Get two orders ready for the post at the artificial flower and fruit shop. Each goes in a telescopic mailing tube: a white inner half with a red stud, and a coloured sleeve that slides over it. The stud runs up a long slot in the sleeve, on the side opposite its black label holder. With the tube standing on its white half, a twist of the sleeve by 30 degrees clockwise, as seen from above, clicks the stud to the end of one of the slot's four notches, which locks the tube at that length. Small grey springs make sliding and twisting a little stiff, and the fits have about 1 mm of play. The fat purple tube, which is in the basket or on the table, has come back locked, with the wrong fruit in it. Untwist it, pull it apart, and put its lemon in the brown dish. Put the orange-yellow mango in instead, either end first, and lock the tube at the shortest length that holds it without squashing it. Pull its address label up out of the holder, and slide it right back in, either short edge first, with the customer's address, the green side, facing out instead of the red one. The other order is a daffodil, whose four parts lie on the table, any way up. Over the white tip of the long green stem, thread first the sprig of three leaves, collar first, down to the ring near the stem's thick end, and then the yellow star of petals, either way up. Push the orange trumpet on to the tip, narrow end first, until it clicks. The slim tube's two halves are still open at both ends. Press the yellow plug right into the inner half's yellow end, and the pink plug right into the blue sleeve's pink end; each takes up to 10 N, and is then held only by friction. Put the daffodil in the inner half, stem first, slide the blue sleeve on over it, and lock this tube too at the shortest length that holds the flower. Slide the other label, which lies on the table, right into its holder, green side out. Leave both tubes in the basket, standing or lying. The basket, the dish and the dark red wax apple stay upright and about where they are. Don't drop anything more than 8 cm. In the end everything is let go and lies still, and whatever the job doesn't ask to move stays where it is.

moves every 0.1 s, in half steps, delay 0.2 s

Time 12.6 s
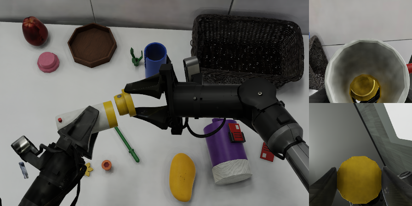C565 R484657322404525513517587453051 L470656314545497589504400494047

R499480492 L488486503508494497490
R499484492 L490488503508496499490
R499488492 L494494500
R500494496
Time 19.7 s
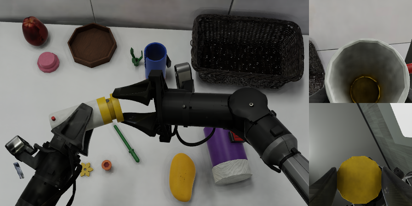C565 R479654318404523516514587453051 L467653315542492590503401490047

R489502491500494500490 L510504497
R489502491500494500490 L510504497
R489502491500494500490 L508504499
R491502491500494500490 L506504500
R493502491 L506502498
R493502491 L508502497
R495502490 L508502497
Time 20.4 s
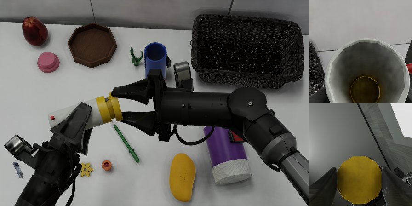C565 R479654318404523516514587453051 L467653315542492590502401490047

R495502490 L506502498
R495502490 L506500496
R495502492 L506500496
R495500492 L504498498
R495500492 L506498498
R495500492 L506500498
R497500492 L504498498
R497500492 L504498498
R495500492 L506498498
R497502492 L506500498
R501502494500500500490 L504498498
R497502486500496500490 L512500495500504502490
R492500479498492502490 L519504492498506504490
R488498471498490502490 L525506488499510506490
R485498465498488502490 L529506486499512506490
R480496457496484504490 L535508483499516508490
R478496454494482504490 L541512483499518510490
R482494455494484504490 L539514483497516510490
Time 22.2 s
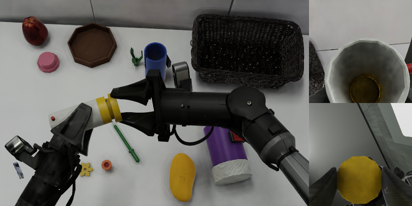C565 R478654317404523513515588454051 L468653314543492590503401490048

R478492450493482507490 L545516480497520510490
R478492450493482507490 L545516480497520510490
R480492451493482507490 L543516480497518510490
R478494452493482507490 L543516480497518510490
R478494452493482507490 L543516480497518510490
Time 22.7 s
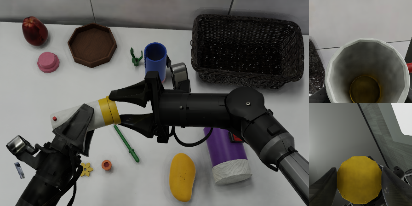C565 R478654317404523513515588455051 L468653314544492590503401490048

R485494463494488504490 L531512485497514508490
R488496471494490502490 L523508490497510506490
R490498477496494502490 L519506492498508504490
R492498481496494502490 L515504493498506504490
R495500486496496502490 L512502495498504502490
R497500490496498500490 L508500497498502502490
R500500496498500500490 L502500498500500500490
R502502500498502500490 L498498500500498500490
R504502502 L496496502
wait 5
R502502502498502500522
R502502502498502500522
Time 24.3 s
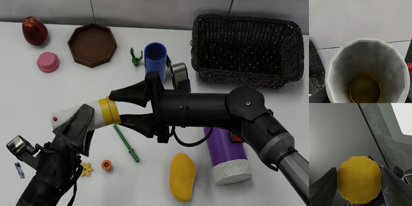C565 R478654317404523513515588454051 L468653314544492590503401490048

R504500506500504500514
R514498523502510500500 L490498503502494496490
R512498525502512500500 L488498503502494496490
R512496523502510500500 L488498505500494496490
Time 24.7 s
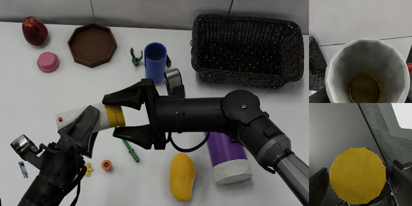C565 R476655313403523508517587454072 L470654314546494589506401491048

R509496517500508500500 L490500505
R531490507 L492502503
R552484500 L494502502
R562482493
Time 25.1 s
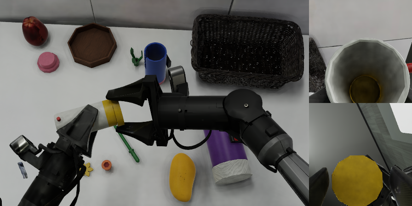C565 R479655316404524512515587454072 L469654314544494590505401491048

R557486483
R535494481 L506506503501502510490
R515500485 L515510509501502518490
R503504488 L515512511500502524490
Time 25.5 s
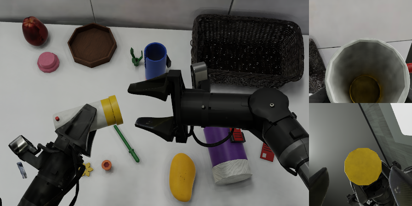C565 R488651316404522515513588454072 L469654314544494590504401491048

R499504490 L515512511500502526490
R499504490 L507512509500502524490
R499502490 L501512510500502524490
R499502492 L493514509500502524490
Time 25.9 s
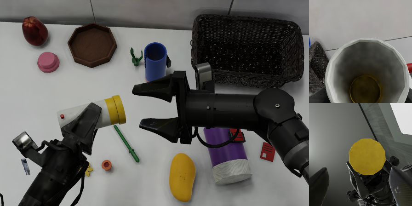C565 R489652316404522514514588454072 L470656316544499590516402490048

R500502494 L484514505500502524490
L472518502498500528490
L462524501499500532490
L456534498499502538490
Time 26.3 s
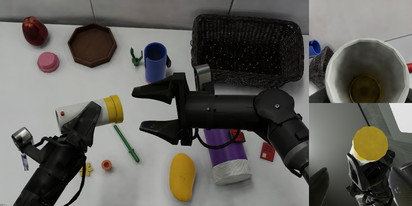C565 R489652315403523513515587453072 L467658318543504590529405491048

L457540493499504540490
L467538491501506538490
L475534490501508536490
L485528491502510530490
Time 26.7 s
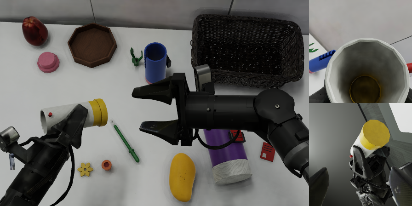C565 R489652315403523512515587453072 L459664318540513591548413491048

L491524491502510526490
R494516499503496492500 L497520492502510522490
R488534497505492484500 L501516494502510522490
R482560497508486473500 L503514494502510520490
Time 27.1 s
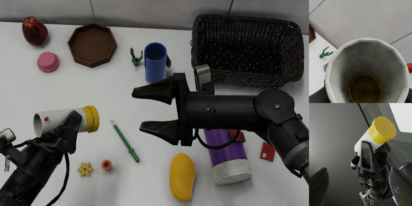C565 R489652314404524512516587454072 L456668317540518590560421489048

R474578498509482467500 L505514494502510520490
R480562502508486475500 L505510494501508514490
R482564503510484473489 L506512496499508514490
R482570503514482471489 L508514495499510516490
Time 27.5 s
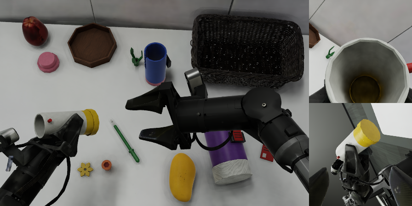C565 R486663312408538504533585459072 L456670317541521589567428486048

R484554505512486477494 L508512495499508512490
R486562503512484475492 L512512497499510514490
R486570505516480471492 L512514499499512518490
R486580505519476464488 L520518502502516526490
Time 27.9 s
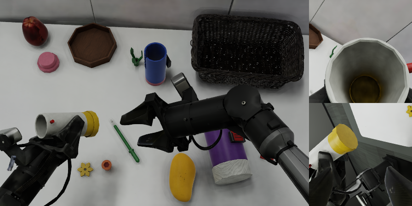C565 R484673311414551498548581466058 L456671317542523588572432483048

R488586505521474462491 L524518504502518528490
R493584507521474464489 L537518509503522534490
R495582508521474464492 L543518512503526538490
R497578510521472466489 L552518518503530542490
